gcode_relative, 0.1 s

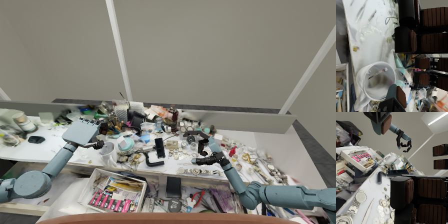R 423 -99 186, -17 89 -42, -96 -24 -12, 100, tips -77 -56 119, -103 -168 115, -80 -183 111, -14 -81 61, 5 -92 52. L 505 329 185, 24 3 -97, 96 11 24, 34, tips -72 78 104, -74 120 110, -52 134 110, -12 83 62, 8 92 53. Base. Camera 57 0 704, 78 1 -63, 1 -100 -1

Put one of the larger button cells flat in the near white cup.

T1 G91 G1 X0.0 Y0.0 Z0.0 A0.0 B0.0 C0.0 S101.9
T2 G91 G1 X-0.2 Y0.1 Z24.1 A0.0 B0.2 C0.0 S36.4
